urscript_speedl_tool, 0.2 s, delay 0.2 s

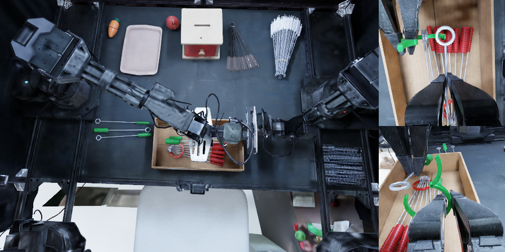R 98 734 173, -100 9 4, 4 2 100, 3. L 51 714 131, 31 95 -4, -9 -2 -100, 1. Camera 831, -1 97 25, 100 1 0

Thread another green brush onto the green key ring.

speedl(in_tool([0.000, 0.000, 0.000, 0.00, 0.00, 0.00]), a=5) # right
rq_move(255) # right
speedl(in_tool([-0.005, -0.002, 0.047, 0.01, -0.03, -0.02]), a=5) # left
rq_move(255) # left
